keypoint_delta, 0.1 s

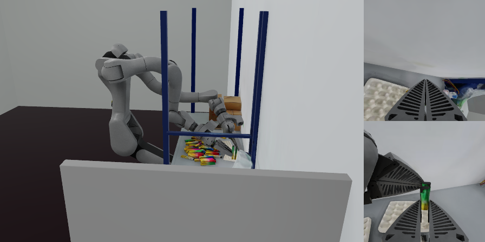R 272 783 1618, 80 49 -33, -36 -3 -93, 18. L 321 751 1614, 32 53 -79, -4 -82 -57, 0. Camera 824, 0 34 94, 100 0 0

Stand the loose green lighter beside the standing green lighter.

R497500499497501494506504516 L501500500499500500499500500
